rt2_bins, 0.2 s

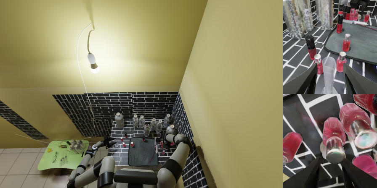R 376 -269 43, -5 -14 -99, 94 -33 0, 32. L 380 250 110, 36 -90 -25, -93 -38 1, 39. Camera -97 -24 1279, 70 3 -72, 5 -100 1

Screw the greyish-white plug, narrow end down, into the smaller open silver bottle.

0 127 126 121 128 128 128 165 126 129 142 128 128 127 143
